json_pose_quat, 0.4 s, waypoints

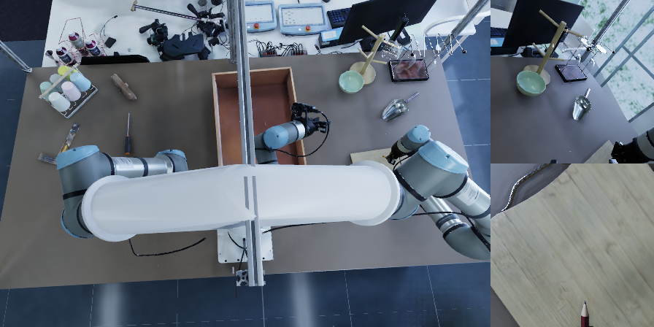R 316 -753 72, -1 -1 -100, -86 52 0, 6. L 382 -350 415, 42 -73 -54, -53 -68 51, 51. Camera -170 -5 1633, 31 -1 -95, -6 -100 0
{"right": {"position": [0.316, -0.753, 0.072], "rotation": [0.004, 0.492, -0.871, 0.001], "gripper": 0.006}, "left": {"position": [0.382, -0.350, 0.415], "rotation": [0.359, 0.859, -0.176, 0.318], "gripper": 0.051}}

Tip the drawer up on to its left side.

{"right": {"rotation": [0.004, 0.492, -0.870, 0.000], "gripper": 0.000}, "left": {"position": [0.421, -0.345, 0.240], "rotation": [0.139, 0.958, -0.056, 0.243], "gripper": 0.050}}
